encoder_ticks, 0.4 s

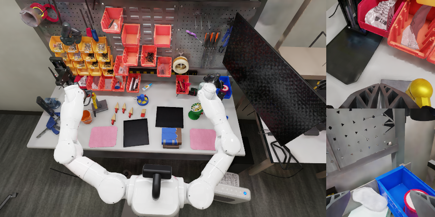R joints 9 -54 7 -60 115 23 -58, 756 -356 281, 82 -38 -42, -46 -88 -11, 66. L joints -21 -26 4 -59 -125 59 46, 594 577 218, 57 30 -76, 46 -89 0, 0. Camera -113 -34 1198, 54 3 -84, 7 -100 1
2154,1434,2126,1367,3351,2314,1386,66,1806,1753,2097,1373,624,2722,2570,0

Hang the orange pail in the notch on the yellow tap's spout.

2154,1434,2126,1367,3351,2314,1386,66,1681,1698,2268,1421,569,2723,2539,26
